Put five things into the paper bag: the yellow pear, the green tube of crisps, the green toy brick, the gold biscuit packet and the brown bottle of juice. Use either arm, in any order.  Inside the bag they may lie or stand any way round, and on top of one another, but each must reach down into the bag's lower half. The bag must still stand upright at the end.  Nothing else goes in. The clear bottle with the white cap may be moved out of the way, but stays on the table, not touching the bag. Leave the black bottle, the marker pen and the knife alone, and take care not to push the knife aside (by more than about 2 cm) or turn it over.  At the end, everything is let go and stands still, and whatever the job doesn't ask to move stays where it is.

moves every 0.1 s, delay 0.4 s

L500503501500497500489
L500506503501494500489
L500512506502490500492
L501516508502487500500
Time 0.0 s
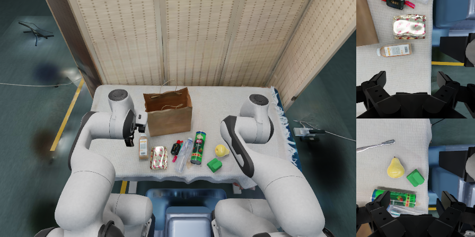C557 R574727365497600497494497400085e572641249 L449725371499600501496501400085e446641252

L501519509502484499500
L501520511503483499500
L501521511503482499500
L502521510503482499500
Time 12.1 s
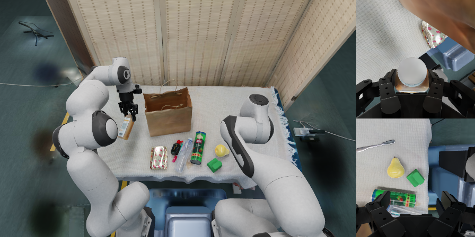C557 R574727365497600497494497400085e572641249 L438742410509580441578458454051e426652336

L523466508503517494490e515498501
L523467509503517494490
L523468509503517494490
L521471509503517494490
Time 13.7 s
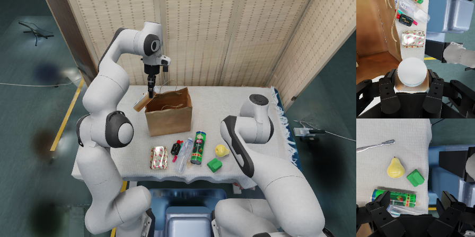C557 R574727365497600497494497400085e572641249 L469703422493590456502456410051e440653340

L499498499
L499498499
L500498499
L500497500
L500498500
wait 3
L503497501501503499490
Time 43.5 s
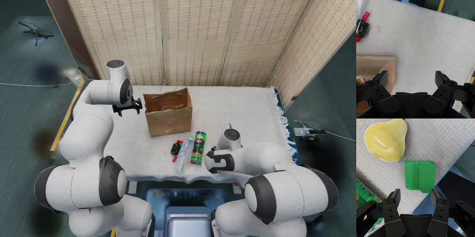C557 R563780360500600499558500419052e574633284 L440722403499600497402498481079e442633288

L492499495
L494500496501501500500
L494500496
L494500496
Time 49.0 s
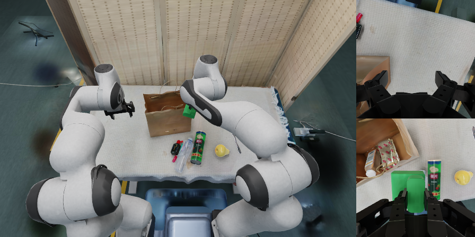C557 R525715410491600503596509473024e569634295 L432721399500600499402500481079e440634282

R499496506
R499496506
R500496506500499499490
R500495506
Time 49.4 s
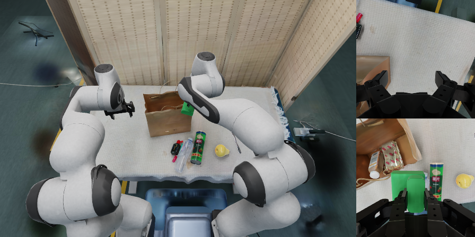C557 R523713413491600504597509476024e568635298 L432721399500600499402500481079e440634282

R501496503
R502498501
R503499500
R503499500
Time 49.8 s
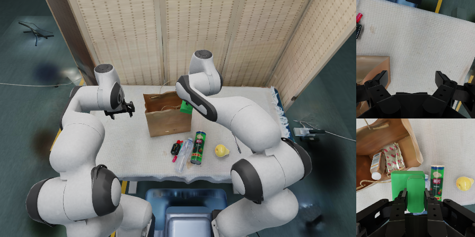C557 R521713415492600504597509478024e567635300 L432721399500600499402500481079e440634282

R503498500
R503498500
R503498500
R503498500
R503498500
R503499500
R502499500
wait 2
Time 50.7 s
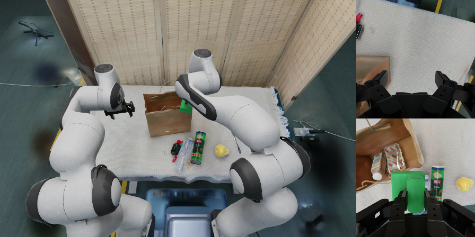C557 R521712416492600504597508479024e567635300 L432721399500600499402500481079e440634282

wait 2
R495498509501497500490
R489498518502495499490
R482500528503494499490
R479503531503493498490
R481502529503493498490
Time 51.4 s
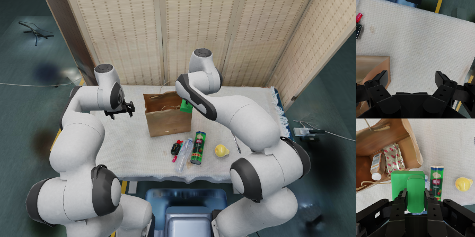C557 R522712416493600504597508478024e567635300 L432721399500600499402500481079e440634282

R481508525503493498490
R480516523502493499490
R481521522503493499490
R483525518503493498490
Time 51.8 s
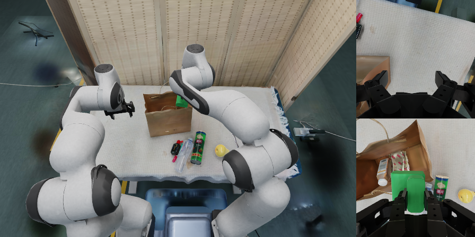C557 R515712425494600507599507487024e563638308 L432721399500600499402500481079e440634282

R485528511502494498490
R485530508502494499490
R487533509502495499490
R489533507502495499490
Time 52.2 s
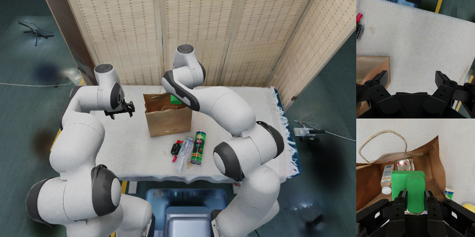C557 R506718435495599511600505499024e557643318 L432721399500600499402500481079e440634282

R488533505502495499490
R488533504502495500490
R490534503502495499490
R490534503502496499490
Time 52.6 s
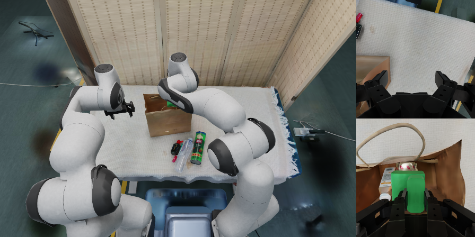C557 R501731438496599513600503507024e553646323 L432721399500600499402500481079e440634282

R490534503502496499490
R491534503501497500490
R493532502501497500490
R496520502
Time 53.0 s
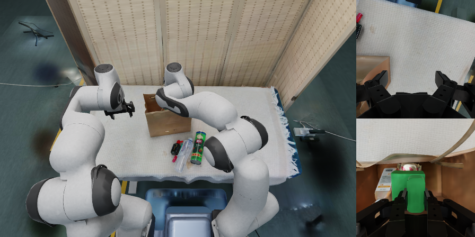C557 R496745439497599515599501514024e550650327 L432721399500600499402500481079e440634282

R498515501
R499514501
R499519501
R499518501
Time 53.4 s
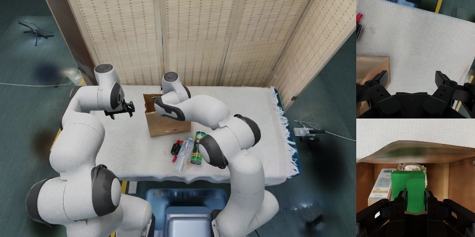C557 R493758440497599516598500518024e547654331 L432721399500600499402500481079e440634282

R499509501
R499506500
R499508500
R499510500
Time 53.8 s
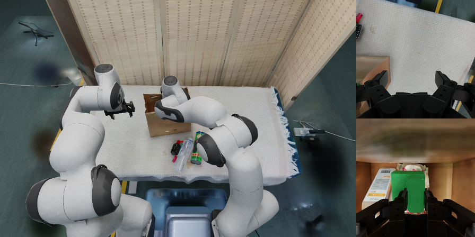C557 R493765440497599516598500519024e546656333 L432721399500600499402500481079e440634282

R499509501
R500506501
R500505501501499500515
R500504501501499500515
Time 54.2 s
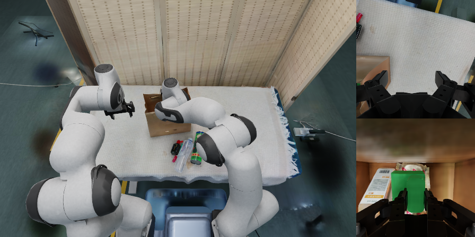C557 R493767440497599516598500519024e546657334 L432721399500600499402500481079e440634282

R500503500500500500515
R500502500500500500509
hold
hold
